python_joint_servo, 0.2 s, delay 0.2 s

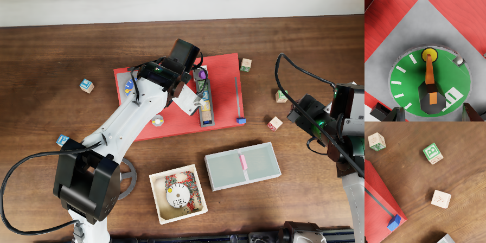R joints -7 62 62 -54 0 33, 289 -286 230, 60 -7 -80, -50 -82 -30, 88. L joints -31 113 96 -47 -16 104, 433 51 139, 49 3 -87, -68 63 -36, 39. Camera 34 36 895, 36 -2 -93, -4 -100 1
right.servo_j([-0.118, 1.089, 1.088, -0.936, 0.001, 0.569])
right.gripper.move(0.088)
left.servo_j([-0.540, 1.968, 1.667, -0.820, -0.282, 1.819])
left.gripper.move(0.039)

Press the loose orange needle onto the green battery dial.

left.servo_j([-0.539, 1.976, 1.668, -0.821, -0.281, 1.819])
left.gripper.move(0.000)
